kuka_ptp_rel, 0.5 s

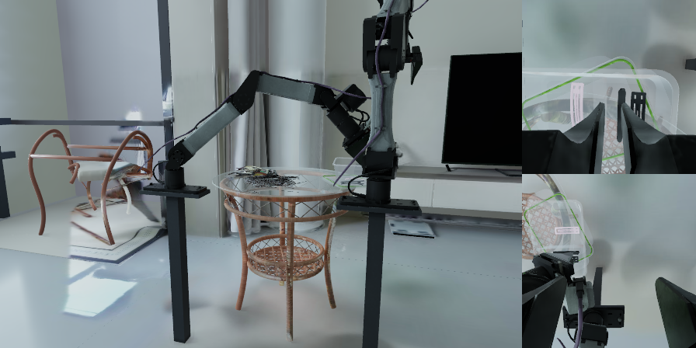R joints -11 82 115 -87 -5 -10, 265 -351 343, 59 -3 -81, 0 -100 4, 87. L joints -68 140 128 -36 4 22, 229 -261 88, 18 -65 -74, -98 -5 -19, 16. Camera -959 -281 252, 94 29 -18, 30 -95 0

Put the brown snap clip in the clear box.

L: PTP_REL {A1 5.32, A2 -4.05, A3 -3.27, A4 -0.84, A5 2.50, A6 4.26}
L: GRIP(15.5)
